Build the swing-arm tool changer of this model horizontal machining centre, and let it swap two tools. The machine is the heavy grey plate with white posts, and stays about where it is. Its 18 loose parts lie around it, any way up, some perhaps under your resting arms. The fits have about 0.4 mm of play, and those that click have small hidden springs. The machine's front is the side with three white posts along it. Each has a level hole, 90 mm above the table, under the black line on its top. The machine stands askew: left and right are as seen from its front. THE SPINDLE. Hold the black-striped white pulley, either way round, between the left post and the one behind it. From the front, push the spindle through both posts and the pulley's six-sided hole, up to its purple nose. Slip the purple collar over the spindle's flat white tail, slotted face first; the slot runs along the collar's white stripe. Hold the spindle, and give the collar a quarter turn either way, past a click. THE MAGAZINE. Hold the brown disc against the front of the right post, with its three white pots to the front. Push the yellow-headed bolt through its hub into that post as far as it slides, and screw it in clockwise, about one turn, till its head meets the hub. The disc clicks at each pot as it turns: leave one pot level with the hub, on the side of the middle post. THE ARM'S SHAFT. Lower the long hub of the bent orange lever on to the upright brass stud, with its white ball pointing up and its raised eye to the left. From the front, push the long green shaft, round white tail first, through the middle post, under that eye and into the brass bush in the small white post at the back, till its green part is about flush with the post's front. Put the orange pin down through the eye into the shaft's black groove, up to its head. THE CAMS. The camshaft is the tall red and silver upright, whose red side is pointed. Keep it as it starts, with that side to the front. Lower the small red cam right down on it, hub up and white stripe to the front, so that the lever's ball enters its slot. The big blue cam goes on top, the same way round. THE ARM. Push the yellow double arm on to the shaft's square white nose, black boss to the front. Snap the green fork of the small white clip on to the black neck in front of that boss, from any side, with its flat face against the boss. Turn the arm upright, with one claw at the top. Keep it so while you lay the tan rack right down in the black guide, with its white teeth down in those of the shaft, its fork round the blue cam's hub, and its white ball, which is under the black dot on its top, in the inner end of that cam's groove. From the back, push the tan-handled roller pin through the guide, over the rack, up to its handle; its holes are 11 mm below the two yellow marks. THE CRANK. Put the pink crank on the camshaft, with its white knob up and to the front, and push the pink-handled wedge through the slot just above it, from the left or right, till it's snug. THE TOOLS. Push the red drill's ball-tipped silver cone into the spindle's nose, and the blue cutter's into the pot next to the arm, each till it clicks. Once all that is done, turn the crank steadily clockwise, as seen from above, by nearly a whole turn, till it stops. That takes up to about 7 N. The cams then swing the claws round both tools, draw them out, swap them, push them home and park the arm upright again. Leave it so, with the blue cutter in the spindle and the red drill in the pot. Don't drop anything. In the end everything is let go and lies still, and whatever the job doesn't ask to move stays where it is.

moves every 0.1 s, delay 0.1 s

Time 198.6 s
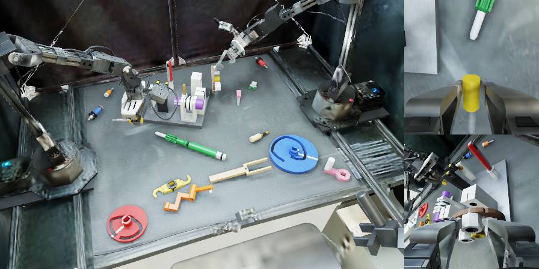C548 R508683497420545461496431428030 L445700447509600500509499600019

R494499491486515506490
R493499492490510504490
R493500494494505502490
R493502495496502500490
R493504496497501500490
